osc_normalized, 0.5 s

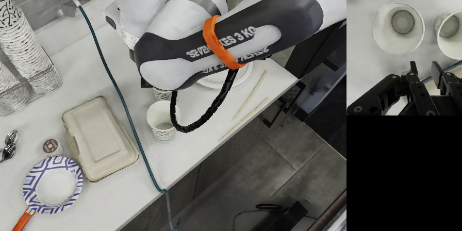R 603 196 181, 11 -1 -99, -80 59 -10, 27. Camera 238 399 777, 37 -28 -89, -62 -78 -1

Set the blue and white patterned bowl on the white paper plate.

[-0.114, 0.358, 0.037, -0.052, -0.197, 0.165, 0.37]
